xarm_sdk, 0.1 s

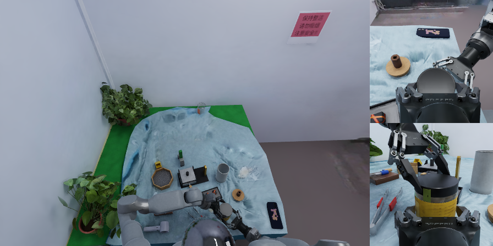R 304 -197 46, 74 61 -27, 63 -77 1, 84. L 300 -202 106, -5 -71 -70, -100 7 0, 82. Camera -54 47 1345, 67 -1 -75, -5 -100 -2
right.set_servo_cartesian([304.3, -197.1, 46.5, 178.4, -74.2, 41.0])
right.set_gripper_position(699)
left.set_servo_cartesian([300.3, -202.2, 105.8, 179.9, -45.4, -93.9])
left.set_gripper_position(689)

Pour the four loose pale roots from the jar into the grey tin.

right.set_servo_cartesian([300.5, -197.1, 43.6, 180.3, -73.4, 32.0])
right.set_gripper_position(351)
left.set_servo_cartesian([295.3, -201.5, 105.8, 179.8, -45.0, -86.3])
left.set_gripper_position(343)
